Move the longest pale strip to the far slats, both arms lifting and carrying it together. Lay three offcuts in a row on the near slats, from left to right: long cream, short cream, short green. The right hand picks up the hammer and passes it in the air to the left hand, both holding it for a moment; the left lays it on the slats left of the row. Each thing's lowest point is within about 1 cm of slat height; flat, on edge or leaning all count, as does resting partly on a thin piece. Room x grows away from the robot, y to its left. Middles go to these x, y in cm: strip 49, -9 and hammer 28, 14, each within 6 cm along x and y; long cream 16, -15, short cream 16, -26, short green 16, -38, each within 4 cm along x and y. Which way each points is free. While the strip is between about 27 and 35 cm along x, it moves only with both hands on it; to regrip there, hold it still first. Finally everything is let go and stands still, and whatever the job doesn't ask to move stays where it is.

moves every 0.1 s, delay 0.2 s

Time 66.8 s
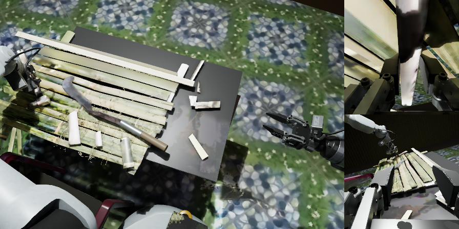C567 R572669325410498544542526587050e636635208 L352724393480592534415501447025e382602295

L494502499
L494502499
L494502498
L494502498
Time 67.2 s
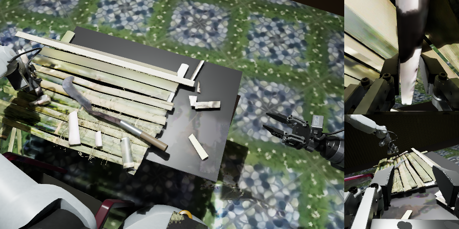C567 R572669325410498544542526587050e636635208 L352725394480592535415501448025e384601298

L494502498
L496501498
L496501497
L496502497
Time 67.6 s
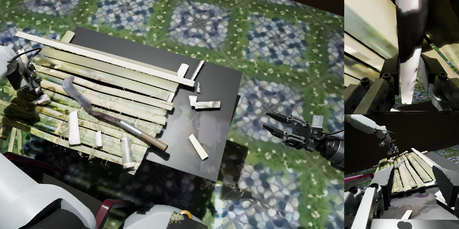C567 R572669325410498544542526587050e636635208 L352725395480592535415501448025e384601298

L497501498
L497501498
L498501498
L498501498500499501527
L499501499500499500527
L501501499499500499522
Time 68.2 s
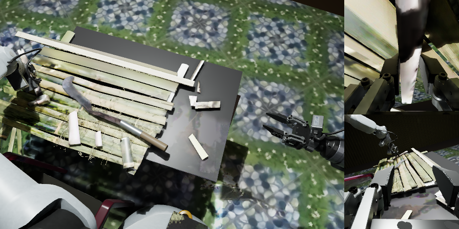C567 R572669325410498544542526587050e636635208 L351725394479591535415500448026e384601298

L503499501500500499506
L502499502
L502499502
hold
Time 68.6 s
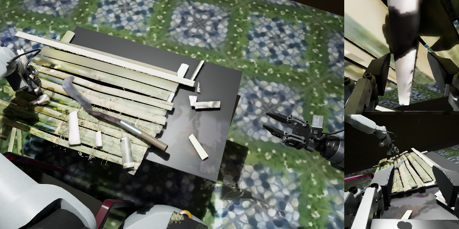C567 R572669325410498544542526587050e636635208 L350725394478591534415500447049e384601298

L501499500
L501497500
L502490497
L503484493
L507476490
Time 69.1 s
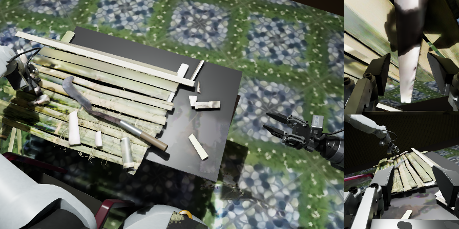C567 R572669325410498544542526587050e636635208 L351723394479591535415500447049e383601296

L511470489
L514464488e499467482
L514461486e508455488
L509465487
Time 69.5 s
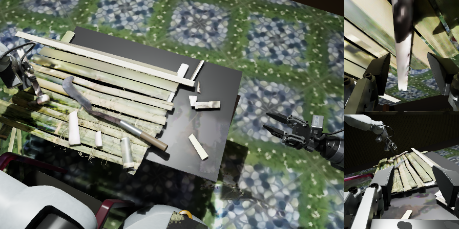C567 R572669325410498544542526587050e636635208 L352713389478591534416500446049e379596288

L508474487
L506483489
L505486494
L503494497
